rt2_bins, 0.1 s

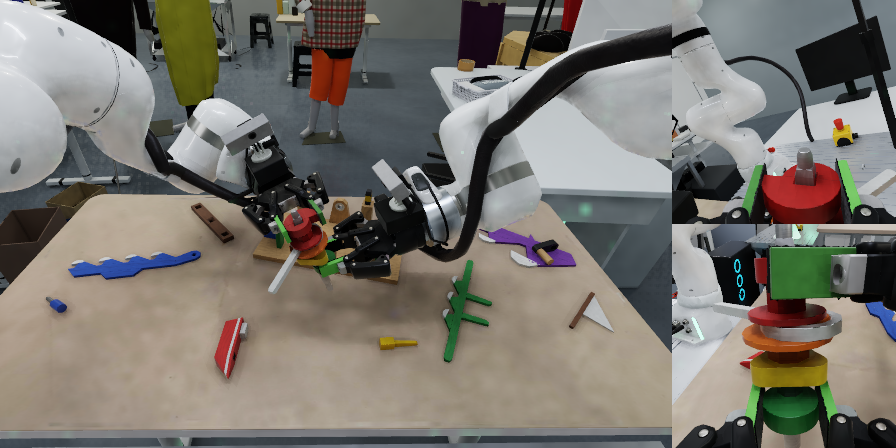R 368 8 146, -25 94 -24, 96 26 2, 40. L 357 38 225, -92 -40 6, -40 87 -29, 52. Camera -75 5 557, 79 -3 -61, -2 -100 2

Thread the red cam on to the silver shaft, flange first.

0 128 128 128 128 128 128 254 128 127 126 128 128 128 221
